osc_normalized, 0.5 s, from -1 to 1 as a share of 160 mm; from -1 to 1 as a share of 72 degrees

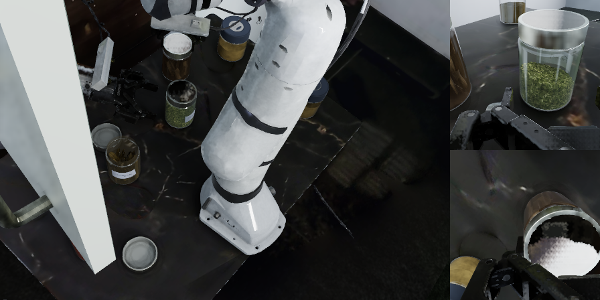R 392 -457 117, 0 0 -100, 71 70 0, 78. L 311 -324 57, -64 -71 -30, -74 67 1, 88. Camera -227 121 1004, 29 -44 -85, -67 -73 15

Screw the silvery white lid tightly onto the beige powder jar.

[0.000, -0.001, -0.055, 0.001, 0.001, -0.003, 0.16, -0.001, -0.002, -0.009, 0.000, 0.000, 0.000, -1.00]
